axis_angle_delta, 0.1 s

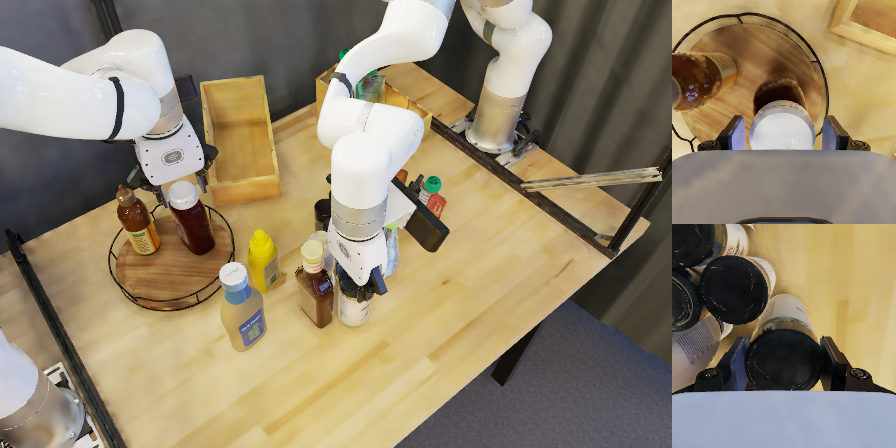R -160 31 116, 0 1 -100, -100 9 0, 54. L 153 170 172, 1 0 -100, -17 -99 0, 64. Camera -526 371 890, 49 -40 -78, -63 -77 0

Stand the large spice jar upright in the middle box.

right position: 0.0 0.0 0.0; gripper: 3.9
left position: 0.0 0.1 0.0; rotation: 0.98 0.21 0.03 0.2; gripper: 6.5
